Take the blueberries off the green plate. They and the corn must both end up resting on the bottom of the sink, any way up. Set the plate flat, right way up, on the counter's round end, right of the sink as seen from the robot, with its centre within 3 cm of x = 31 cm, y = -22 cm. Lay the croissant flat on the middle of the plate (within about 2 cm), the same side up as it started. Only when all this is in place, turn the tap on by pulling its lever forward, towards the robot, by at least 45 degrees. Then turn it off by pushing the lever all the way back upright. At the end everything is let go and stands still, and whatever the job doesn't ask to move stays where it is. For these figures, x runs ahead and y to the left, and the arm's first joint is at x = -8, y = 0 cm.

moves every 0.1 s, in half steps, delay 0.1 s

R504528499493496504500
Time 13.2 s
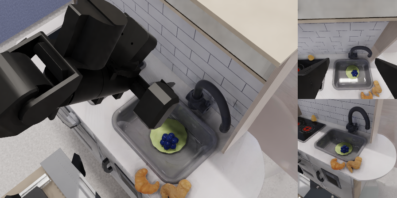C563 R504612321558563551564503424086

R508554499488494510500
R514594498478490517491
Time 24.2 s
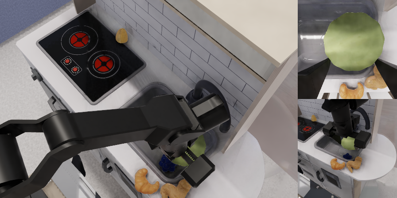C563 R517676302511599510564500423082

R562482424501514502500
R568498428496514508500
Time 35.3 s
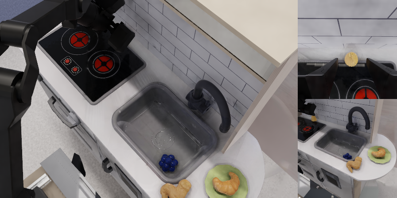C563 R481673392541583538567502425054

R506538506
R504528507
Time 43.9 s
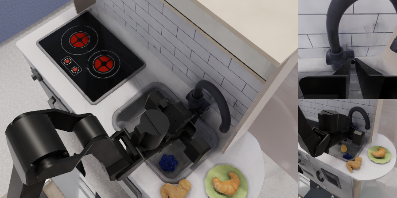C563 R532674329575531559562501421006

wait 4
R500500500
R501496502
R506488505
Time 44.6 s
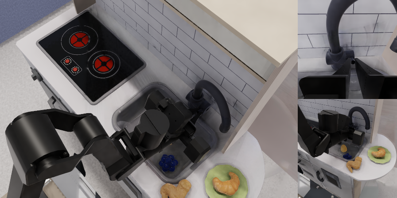C563 R532674329575531559562501421006

R509484508
R517478514
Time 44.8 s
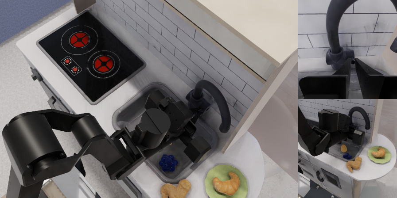C563 R532673329574532559562501421007

R521478519
R521484519
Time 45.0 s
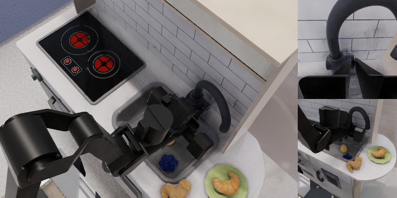C563 R534671331574531559562501421007

R520490517
R514496512
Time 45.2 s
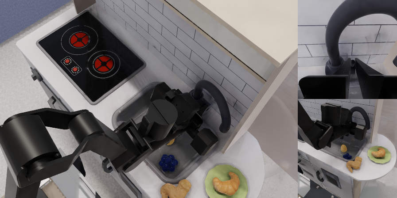C563 R536670333574531559562501421007

R509498510
R507500502
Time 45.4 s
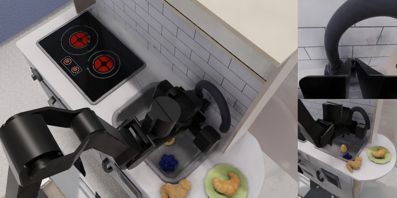C563 R537670333574532559562500421006

R503500501
hold
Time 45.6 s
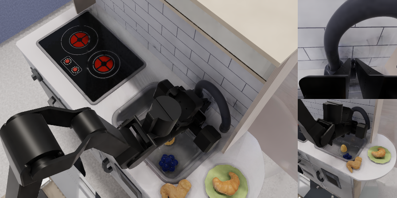C563 R537670334575532559562500421006

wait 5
R503498501500500500516
R501498502500500500516
R488496489500500500509
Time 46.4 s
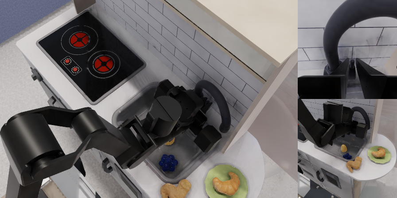C563 R537670334575532559562500421019

R474490479
R462486474499500503505
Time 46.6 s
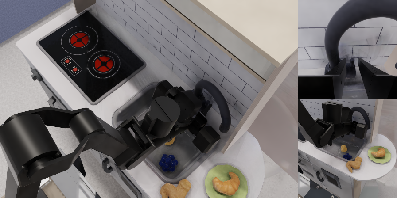C563 R536670333575532559562500421022

R459486469495500506505
R449480466488500514523
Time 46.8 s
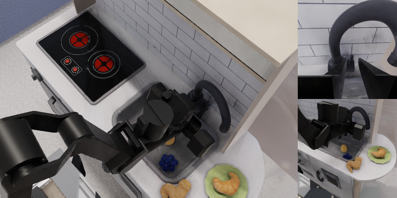C563 R532668330574533558561500421024

R440476464482500522519
R444472467481500525526
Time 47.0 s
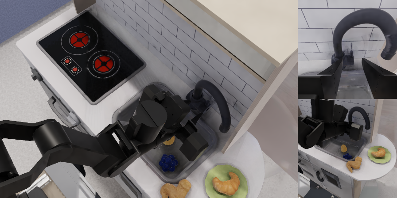C563 R527665326572539557562501421042

R446476469480500523514
R461480477486500517516
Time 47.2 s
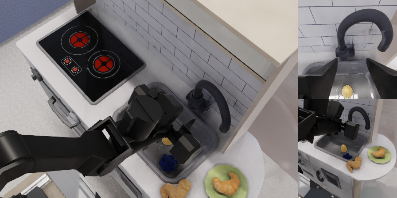C563 R521663323568550554562501421059

R472486484491500511505
R489490493495500506505
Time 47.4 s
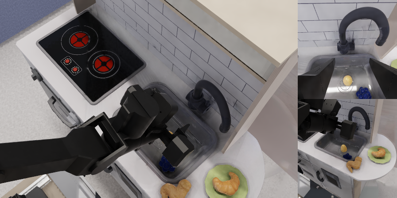C563 R517661321565556551562501421067

R497496499
hold
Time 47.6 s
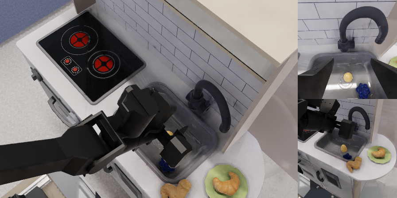C563 R516661320564558551562501421070

hold
hold
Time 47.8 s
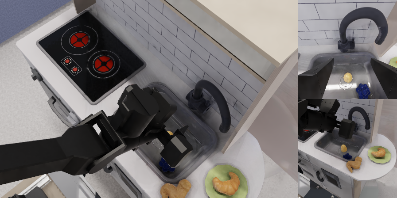C563 R516660320564558551562501421070

hold
hold
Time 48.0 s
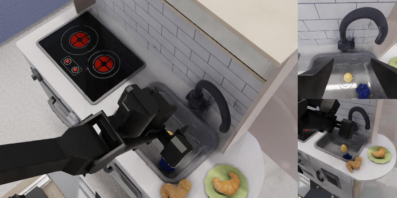C563 R516660320564558551562501421070

hold
hold
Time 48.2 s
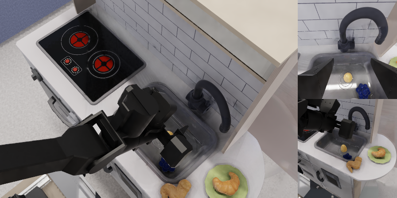C563 R516660320564558551562501421070

hold
hold
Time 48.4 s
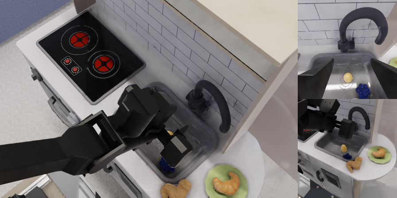C563 R516660320564558551562501421070

hold
hold
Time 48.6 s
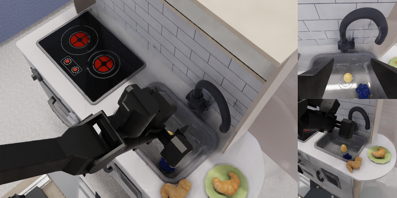C563 R516660320564558551562501421070

hold
hold
